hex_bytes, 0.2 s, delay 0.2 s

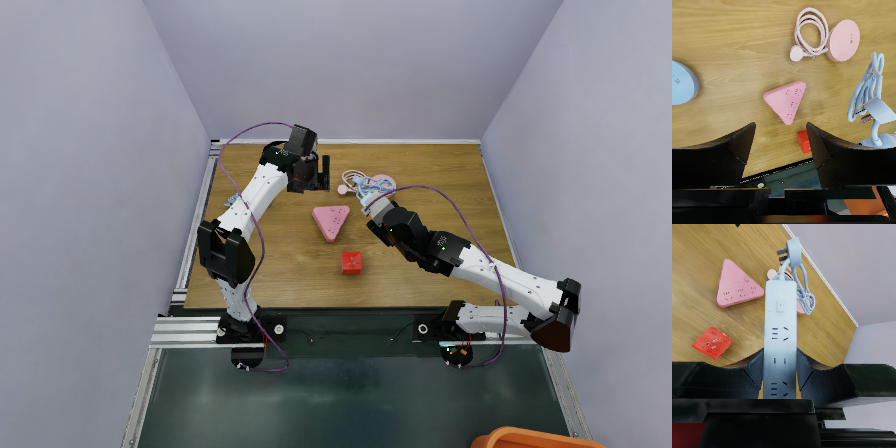R 155 733 419, -28 51 81, 72 -45 53, 42. L -57 757 551, 24 84 49, 97 -22 -11, 79. Camera 955, 1 87 49, 100 -1 0

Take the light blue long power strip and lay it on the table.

7428DE7D37C57DF81DFFF80087389C7B07EB8CF0C6
